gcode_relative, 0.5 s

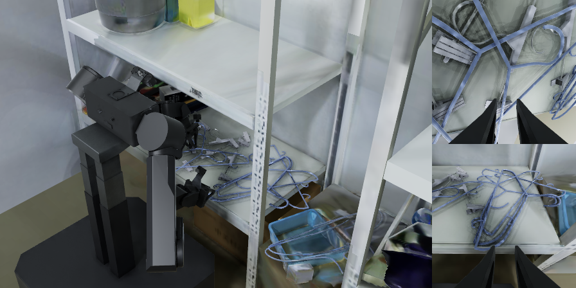R 194 -213 112, 91 2 -41, 2 -100 0, 23. L 371 75 74, 8 -38 -92, 21 -90 39, 23. Camera -833 -1286 1410, 57 57 -59, 71 -70 0

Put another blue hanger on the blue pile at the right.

T1 G91 G1 X0.0 Y0.0 Z0.0 A0.0 B0.0 C0.0 S24.1
T2 G91 G1 X-15.7 Y58.5 Z-0.5 A1.3 B-0.4 C5.9 S23.9
